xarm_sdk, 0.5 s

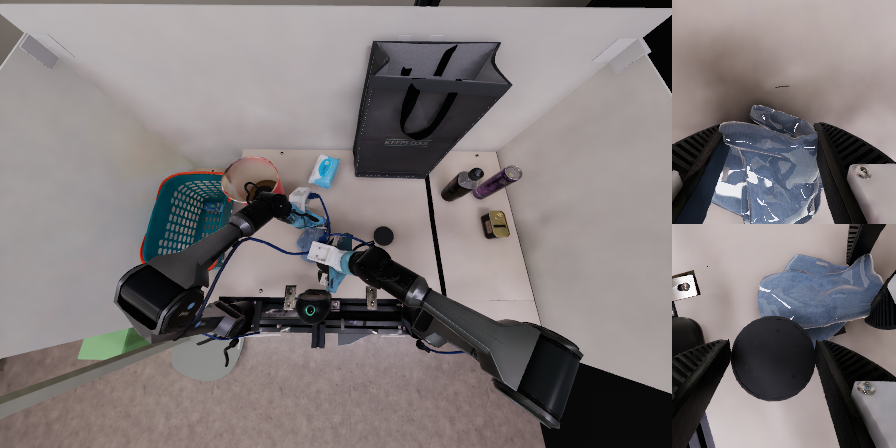R 169 5 84, 12 44 -89, 96 -29 -1, 74. L 294 52 39, 5 -35 -93, -20 -92 34, 70. Camera 110 -25 690, 28 0 -96, 1 -100 0
right.set_servo_cartesian([169.2, 4.8, 84.1, -179.1, -26.8, 72.6])
right.set_gripper_position(664)
left.set_servo_cartesian([293.8, 51.6, 39.5, 160.0, -6.5, -9.7])
left.set_gripper_position(631)

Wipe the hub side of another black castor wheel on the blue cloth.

right.set_servo_cartesian([170.5, 3.5, 63.2, -179.1, -27.0, 72.5])
right.set_gripper_position(494)
left.set_servo_cartesian([294.1, 53.4, 34.5, 160.5, -5.8, -9.8])
left.set_gripper_position(406)
